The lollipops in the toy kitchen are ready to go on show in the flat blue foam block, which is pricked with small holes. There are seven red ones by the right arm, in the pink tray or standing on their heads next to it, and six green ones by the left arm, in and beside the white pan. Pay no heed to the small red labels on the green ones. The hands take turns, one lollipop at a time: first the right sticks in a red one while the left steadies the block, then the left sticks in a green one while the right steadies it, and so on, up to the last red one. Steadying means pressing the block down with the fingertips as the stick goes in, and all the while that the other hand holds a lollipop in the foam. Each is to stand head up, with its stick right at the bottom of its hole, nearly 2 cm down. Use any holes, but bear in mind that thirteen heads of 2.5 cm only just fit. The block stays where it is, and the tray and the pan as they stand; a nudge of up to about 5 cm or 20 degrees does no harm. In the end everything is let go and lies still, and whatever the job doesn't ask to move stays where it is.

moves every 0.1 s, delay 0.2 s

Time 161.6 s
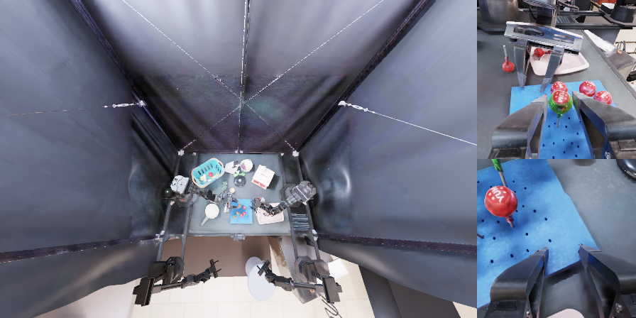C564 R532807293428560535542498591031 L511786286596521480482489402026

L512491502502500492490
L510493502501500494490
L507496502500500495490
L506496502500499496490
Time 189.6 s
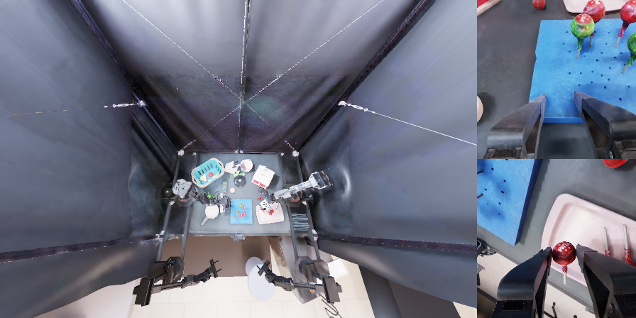C564 R555796281464590474581544539024 L497806294590544505505501400032

R484490493505488519490 L498502500
R483490494506488519490 L498502500
R483490494507488519490 L498502500
R483490494508489519490 L498502500
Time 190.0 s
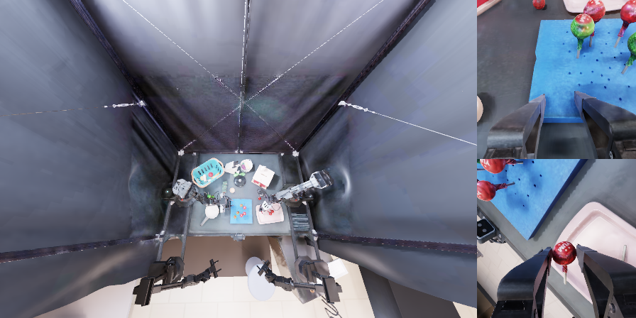C564 R550794278450582473563556554024 L497806294590544505505501400032

R483491494508489519490 L498502500
R483491494510489518490 L498502500
R484493494510489518490 L498502500
R484493494511490518490 L498502500
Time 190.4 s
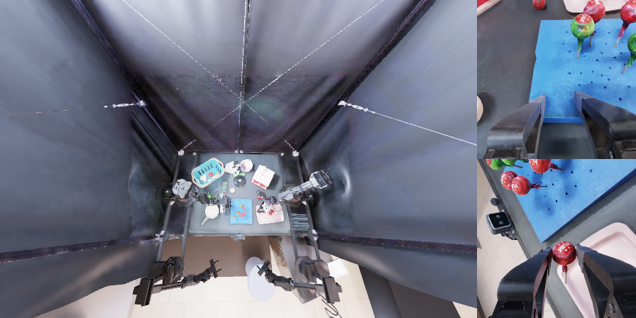C564 R545791276436572472541562567024 L497806294590544505505501400032

R483492493512490518490 L498502500
R484492494512491517490 L498502500
R483492494512492517490 L498502500
R483492494513493517490 L498502500
